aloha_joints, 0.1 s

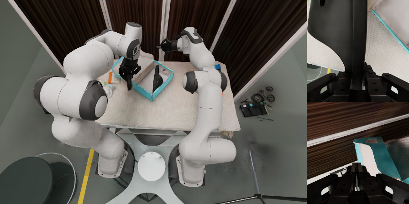R joints 3 59 5 -62 77 114 -57, 796 28 189, 15 94 -32, -30 -26 -92, 2. L joints -26 -9 14 -130 7 107 -74, 425 187 273, -22 13 -97, 21 -96 -18, 11. Camera -184 -6 1106, 47 3 -88, 10 -99 2
[-0.460, -0.157, 0.248, -2.263, 0.130, 1.862, -1.285, 0.13, 0.052, 1.032, 0.081, -1.085, 1.345, 1.988, -0.987, 0.02]

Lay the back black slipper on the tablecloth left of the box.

[-0.435, -0.192, 0.239, -2.292, 0.182, 1.784, -1.408, 0.00, 0.052, 1.032, 0.081, -1.085, 1.345, 1.988, -0.987, 0.00]
